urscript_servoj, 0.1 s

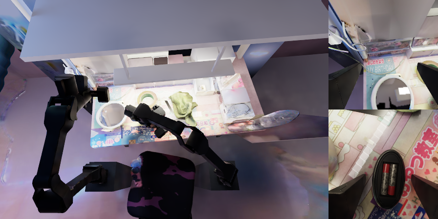R joints 58 138 117 -78 20 113, 278 28 18, 21 -30 -93, -81 -59 1, 70. L joints -1 70 73 -43 1 1, 354 303 270, 76 -2 -65, -4 -100 -1, 86. Camera -12 -2 902, 38 -1 -92, -1 -100 1
servoj([1.0134, 2.4167, 2.0481, -1.3571, 0.3450, 1.9751]) # right
rq_move(48) # right
servoj([-0.0173, 1.2216, 1.2735, -0.7562, 0.0109, 0.0237]) # left
rq_move(0) # left

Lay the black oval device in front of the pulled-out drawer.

rq_move(47) # right
